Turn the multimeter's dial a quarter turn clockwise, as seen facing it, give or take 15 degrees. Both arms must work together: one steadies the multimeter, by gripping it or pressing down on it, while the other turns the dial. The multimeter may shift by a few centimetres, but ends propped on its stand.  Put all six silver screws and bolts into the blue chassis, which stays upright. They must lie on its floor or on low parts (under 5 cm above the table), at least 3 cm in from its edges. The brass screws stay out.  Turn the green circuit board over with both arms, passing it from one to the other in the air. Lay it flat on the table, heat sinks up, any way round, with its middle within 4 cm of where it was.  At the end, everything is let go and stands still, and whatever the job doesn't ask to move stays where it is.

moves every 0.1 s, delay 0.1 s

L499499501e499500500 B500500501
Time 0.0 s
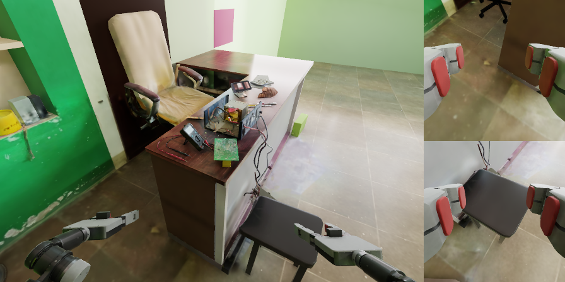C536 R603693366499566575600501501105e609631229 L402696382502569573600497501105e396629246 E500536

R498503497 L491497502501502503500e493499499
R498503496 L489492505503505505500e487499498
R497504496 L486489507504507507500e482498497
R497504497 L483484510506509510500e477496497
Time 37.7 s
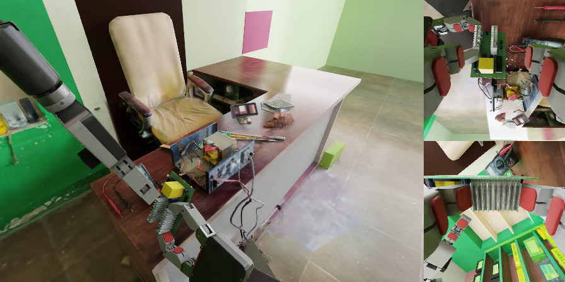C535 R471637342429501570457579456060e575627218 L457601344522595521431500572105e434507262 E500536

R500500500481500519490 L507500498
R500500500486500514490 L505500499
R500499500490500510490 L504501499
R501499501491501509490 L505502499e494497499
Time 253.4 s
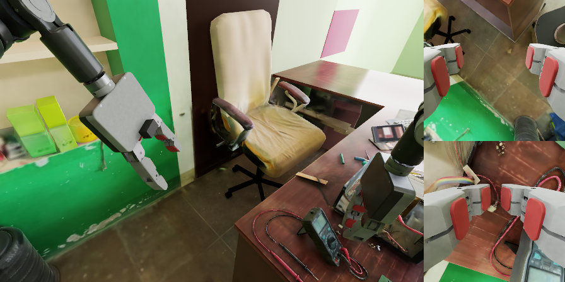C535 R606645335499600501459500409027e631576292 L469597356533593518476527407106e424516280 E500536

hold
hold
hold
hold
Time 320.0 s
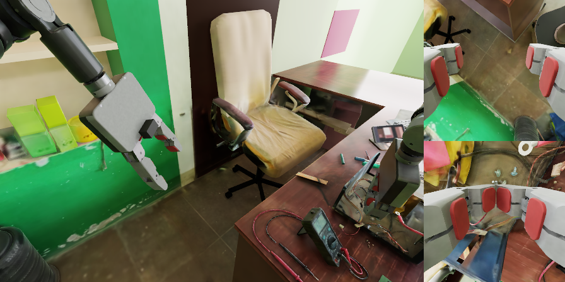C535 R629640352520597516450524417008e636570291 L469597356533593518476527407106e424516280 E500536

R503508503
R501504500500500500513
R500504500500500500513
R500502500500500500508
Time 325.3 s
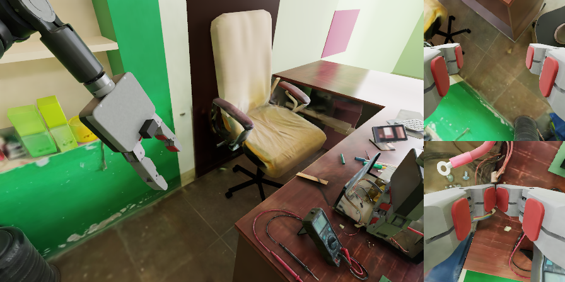C535 R621640334500600501443501418011e640570288 L469597356533593518476527407106e424516280 E500536

R500504500
R500504500
R500503500
R501503500
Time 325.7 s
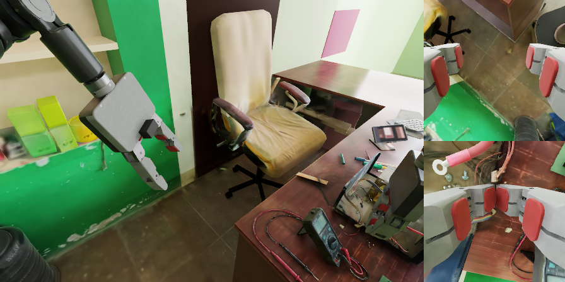C535 R621641334500600501443500418011e640571287 L469597356533593518476527407106e424516280 E500536

R500503500
R500503499
R500503499
R500502500
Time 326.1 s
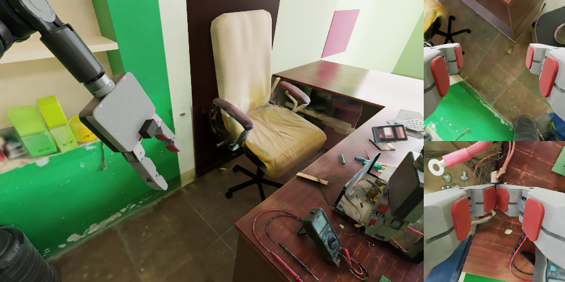C535 R621643334500600501443500418011e640572287 L469597356533593518476527407106e424516280 E500536

R500502500
R500503500
R500503500
R500503500
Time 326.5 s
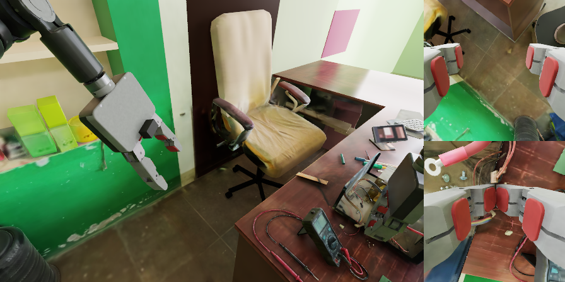C535 R621644334500600501443500418011e640573287 L469597356533593518476527407106e424516280 E500536

R500503500
R500502500
hold
hold
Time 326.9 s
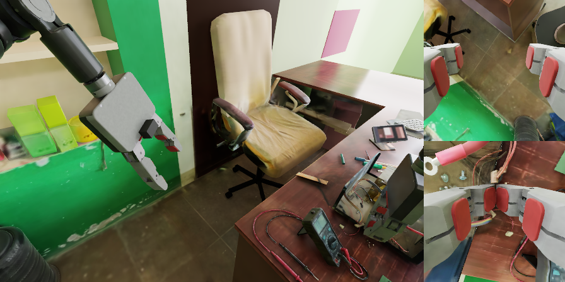C535 R621644334500600501443500418011e640573287 L469597356533593518476527407106e424516280 E500536

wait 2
R500502500
R500503500
R500503500
R500502499
R500500500
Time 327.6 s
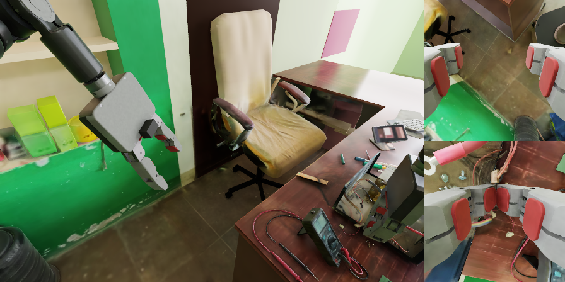C535 R621645334500600501443501418011e640574286 L470597356533593518476527407106e424516280 E500536

R500500500
hold
hold
R500498500500500500507
R500495500500500500507
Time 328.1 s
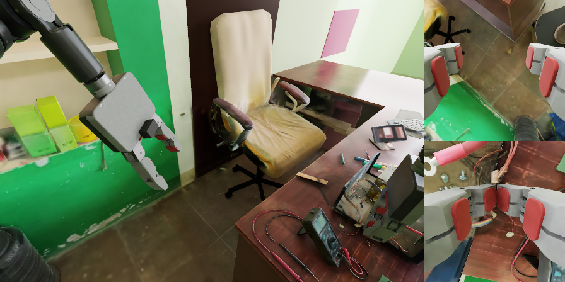C535 R621645334499600501443501418013e640574286 L469597356533593518476527407106e424516280 E500536

R499496501500507500522
R498497503500513500521
R498498503500511500506
R498499502500509500500
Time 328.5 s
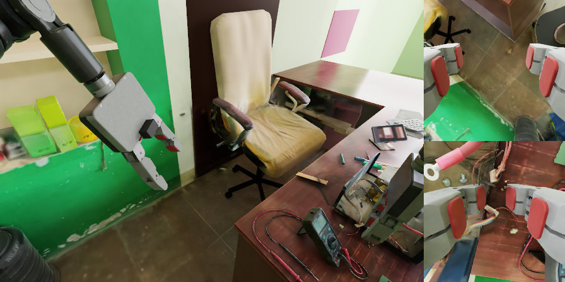C535 R620643335500600501434501425039e639573287 L469597356533593518476527407106e424516280 E500536

R498499501500508500500
R499499501500506500500
R499499502500510500506
R498498503500514500500
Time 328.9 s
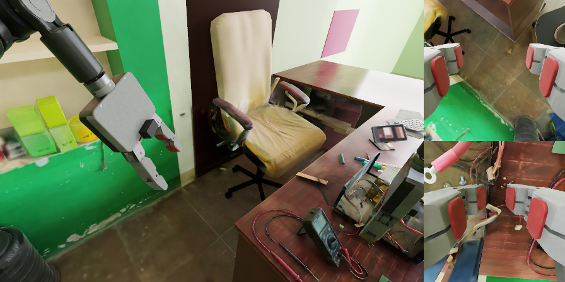C535 R620643335500600501425501434039e638573288 L469597356533593518476527407106e424516280 E500536

R498499502500508500500
hold
R500500500500500500505
hold
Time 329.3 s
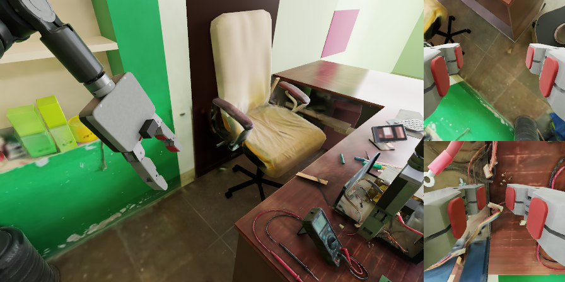C535 R619643336500600501419501442039e637573289 L469597356533593518476527407106e424516280 E500536

hold
hold
R500500500500500500507
hold
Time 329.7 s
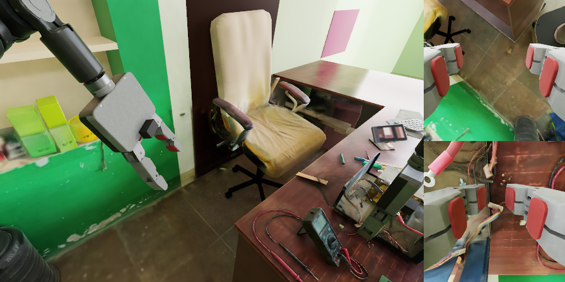C535 R619643336500600501418501442039e637573289 L469597356533593518476527407106e424516280 E500536

hold
hold
R500500500500500500506
hold
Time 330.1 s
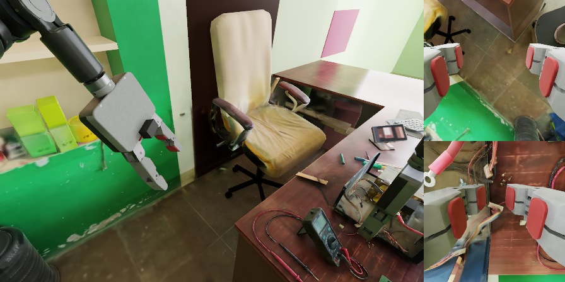C535 R619643336500600501418501442039e637572289 L469597356533593518476527407106e424516280 E500536

hold
hold
R500501500500500500506
hold
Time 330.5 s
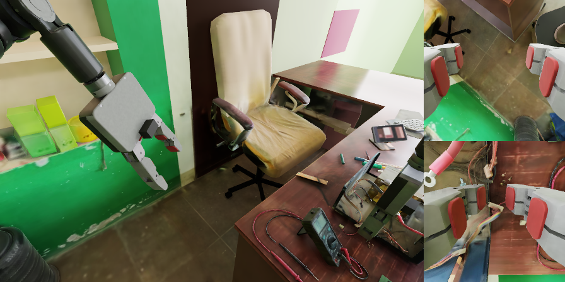C535 R619643336500600501418501442039e637572289 L469597356533593518476527407106e424516280 E500536

hold
hold
R500500500500500500506
hold
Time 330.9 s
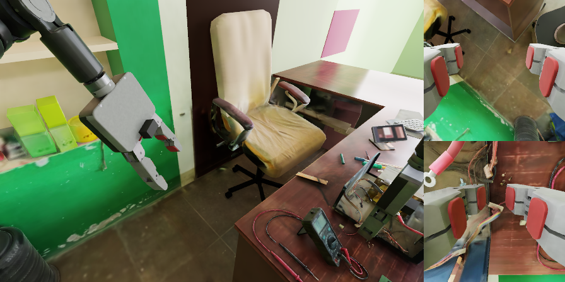C535 R619643336500600501418501442039e637572289 L469597356533593518476527407106e424516280 E500536

hold
hold
R500500500500500500506
hold
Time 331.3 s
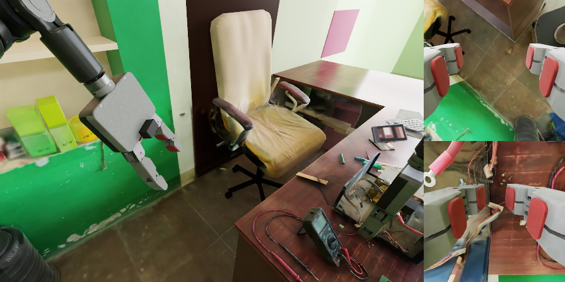C535 R619643336500600501418501442039e637572289 L469597356533593518476527407106e424516280 E500536

hold
R500501500
R500502500500500500506
R500502500
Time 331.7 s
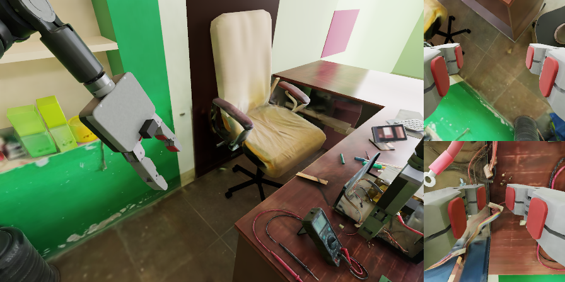C535 R619643336500600501418501442039e637573289 L469597356533593518476527407106e424516280 E500536

R500502499
R500502499
R501502500500500500506
hold
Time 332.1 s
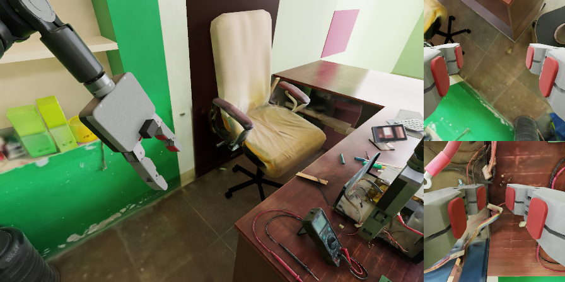C535 R619643336500600500419500442039e637573289 L469597356533593518476527407106e424516280 E500536

R500501500
R499502500
R500502500500500500506
hold
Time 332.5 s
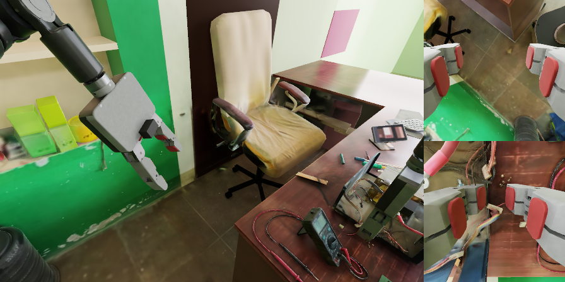C535 R619644336500600500419500442039e637573289 L469597356533593518476527407106e424516280 E500536

R500501500
R500502500
R500502500500500500506
hold
